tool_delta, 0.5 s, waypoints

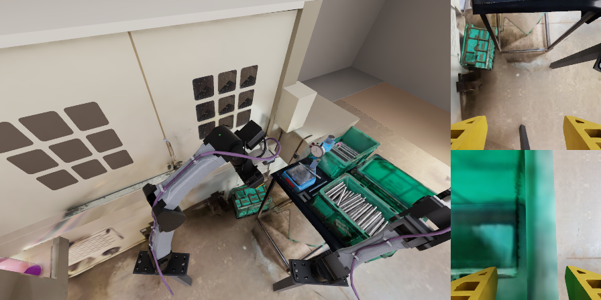R 874 747 310, 46 85 26, 51 -1 -86, 49. L 104 543 355, 45 89 10, 40 -10 -91, 54. Camera 858, 1 75 66, 100 -1 0

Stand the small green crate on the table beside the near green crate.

R487507435491492498501 L500500500501500500501
